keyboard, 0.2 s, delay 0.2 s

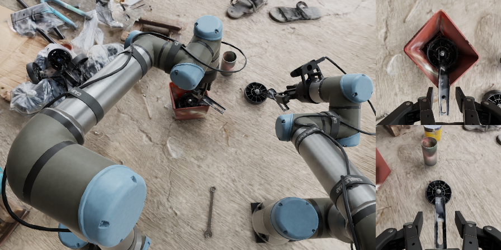R 346 814 495, -28 83 49, 86 -1 51, 57. L 53 801 487, 1 100 0, 56 0 83, 42. Camera 999, -1 91 41, 100 1 0

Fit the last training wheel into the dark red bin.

R> a1 f2 w1 x1 L> a2 s1
